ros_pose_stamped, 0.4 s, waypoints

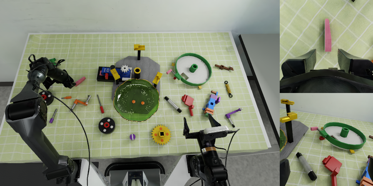R 181 -283 161, 97 4 -24, 8 -99 14, 102. L 439 334 54, 19 -21 -96, -78 -63 -2, 41. Camera -3 1 868, 41 -4 -91, -4 -100 3
right_pose: {position: {x: 0.1806, y: -0.2830, z: 0.1611}, orientation: {x: 0.784, y: 0.074, z: 0.615, w: 0.033}}
right_gripper: {position: 0.1016}
left_pose: {position: {x: 0.4386, y: 0.3344, z: 0.0537}, orientation: {x: 0.893, y: -0.428, z: 0.130, w: 0.054}}
left_gripper: {position: 0.0406}

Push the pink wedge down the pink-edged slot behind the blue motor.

right_pose: {position: {x: 0.1806, y: -0.2830, z: 0.1612}, orientation: {x: 0.784, y: 0.075, z: 0.615, w: 0.033}}
left_pose: {position: {x: 0.4394, y: 0.3263, z: 0.0175}, orientation: {x: 0.895, y: -0.426, z: 0.124, w: 0.056}}
left_gripper: {position: 0.0412}
